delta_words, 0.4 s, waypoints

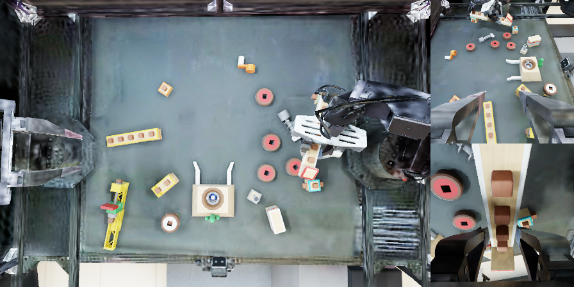R 231 583 3, -3 91 -42, 96 -9 -25, 31. L -250 394 2, 78 62 -2, -3 0 -100, 43. Camera 700, -2 100 4, 100 2 0

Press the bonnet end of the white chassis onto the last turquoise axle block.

R right 35 down 30 near 47 tipnear 6 ccw 21 tipleft 6 close 31 L tipaway 0 open 1
